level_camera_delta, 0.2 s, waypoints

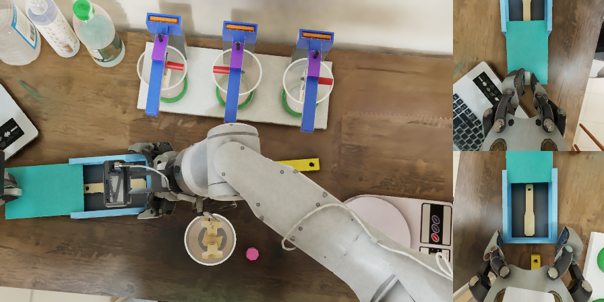R -151 982 106, -67 74 -4, -7 0 100, 111. L -367 962 89, 61 79 4, 7 0 -100, 10. Camera 1007, 0 99 16, 100 0 0

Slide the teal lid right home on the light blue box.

R500500500500500500459 L509499501500500500490
